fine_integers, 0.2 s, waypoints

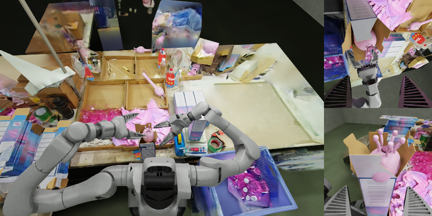R 280 12 305, -24 78 -58, 96 29 0, 118. L 251 102 502, 46 -64 -61, 89 32 33, 108. Camera -173 9 1280, 56 -2 -82, 0 -100 3
28033,1158,30513,-13584,-18376,-6983,11837,25073,10186,50181,14258,17333,-2849,10849

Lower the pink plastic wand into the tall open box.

28054,947,30797,-13546,-18361,-6991,12000,25084,10173,50196,14245,17322,-2848,11010
